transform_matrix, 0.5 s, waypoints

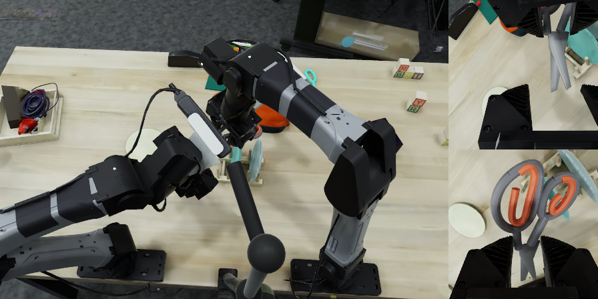R 272 20 182, 15 17 -97, -67 -71 -23, 35. L 209 83 182, 73 -26 -63, -61 -65 -45, 71. Camera -204 -6 872, 53 3 -85, 6 -100 0
right matrix: 0.727 -0.669 0.155 0.272 -0.687 -0.707 0.171 0.020 -0.005 -0.230 -0.973 0.182; gripper: 0.035
left matrix: 0.290 -0.613 0.734 0.209 -0.714 -0.650 -0.260 0.083 0.637 -0.449 -0.627 0.182; gripper: 0.071

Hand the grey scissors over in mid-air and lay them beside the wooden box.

right matrix: 0.728 -0.668 0.156 0.273 -0.686 -0.707 0.172 0.021 -0.004 -0.233 -0.973 0.182; gripper: 0.000
left matrix: 0.291 -0.613 0.734 0.209 -0.719 -0.647 -0.254 0.085 0.631 -0.454 -0.629 0.178; gripper: 0.070
